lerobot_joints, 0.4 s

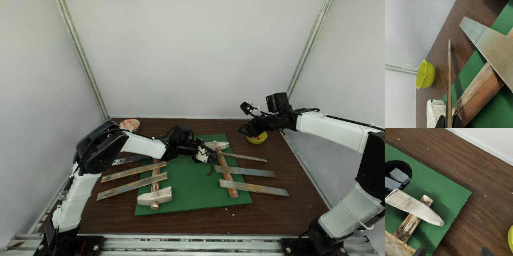R joints 15 92 71 -24 -19 -18, 413 -229 194, 56 49 -67, 66 -75 0, 46. L joints -47 129 82 23 32 76, 343 -96 106, 14 -93 -34, -50 22 -84, 5. Camera -167 7 665, 77 0 -63, 1 -100 1
{"right_j1.pos": 15.4, "right_j2.pos": 91.6, "right_j3.pos": 71.0, "right_j4.pos": -23.9, "right_j5.pos": -19.4, "right_j6.pos": -17.8, "right_grip.pos": 52, "left_j1.pos": -46.9, "left_j2.pos": 128.6, "left_j3.pos": 82.1, "left_j4.pos": 23.1, "left_j5.pos": 32.5, "left_j6.pos": 76.0, "left_grip.pos": 6}

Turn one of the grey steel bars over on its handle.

{"right_j1.pos": 15.4, "right_j2.pos": 91.6, "right_j3.pos": 71.0, "right_j4.pos": -23.9, "right_j5.pos": -19.4, "right_j6.pos": -17.8, "right_grip.pos": 52, "left_j1.pos": -46.6, "left_j2.pos": 126.2, "left_j3.pos": 83.1, "left_j4.pos": 23.9, "left_j5.pos": 33.9, "left_j6.pos": 18.4, "left_grip.pos": 0}
